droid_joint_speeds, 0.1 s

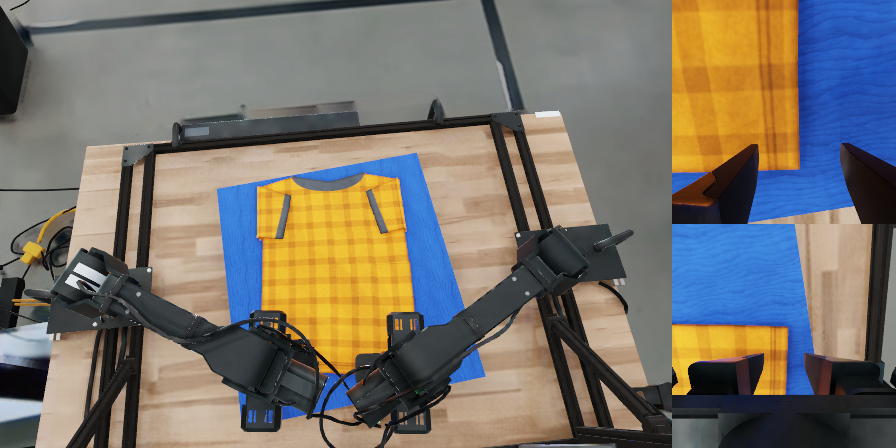R joints 30 125 115 -82 0 35, -208 -100 128, 1 -3 -100, -100 9 -2, 41. L joints -30 113 98 -77 0 -24, -183 139 131, 2 3 -100, -99 10 -2, 41. Camera -256 12 966, 38 -2 -92, -9 -100 -2

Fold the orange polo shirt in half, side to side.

[0.00, -0.02, -0.09, 0.07, 0.00, 0.01, 0.47, 0.02, -0.01, -0.07, 0.07, 0.00, 0.02, 0.48]
